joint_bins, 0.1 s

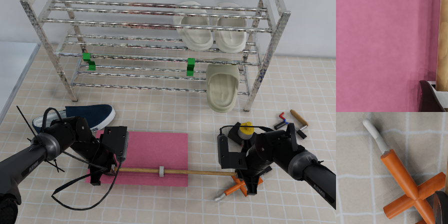R joints 19 100 -62 4 50 -74, 311 -171 57, 10 10 -99, 99 4 10, 9. L joints -9 97 -58 -18 54 90, 296 199 57, 0 -25 -97, -100 -4 1, 22. Camera 10 11 764, 58 5 -81, 8 -100 0

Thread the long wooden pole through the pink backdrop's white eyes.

130 129 126 128 129 129 0 126 129 127 128 128 126 0
